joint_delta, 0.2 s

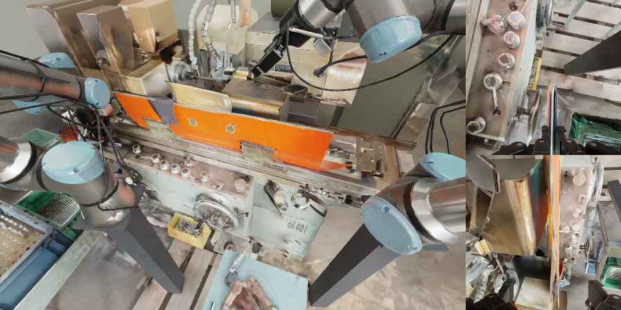R joints 125 -115 126 -141 -77 -33, 258 -20 648, 38 55 -74, -91 36 -21, 88. L joints 88 -113 151 -128 -90 -86, 246 560 353, 0 0 -100, -99 10 0, 11. Camera -330 1 887, 70 8 -71, 8 -100 -4

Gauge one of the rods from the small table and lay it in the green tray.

R629519526425488511500 L500500500500500500489
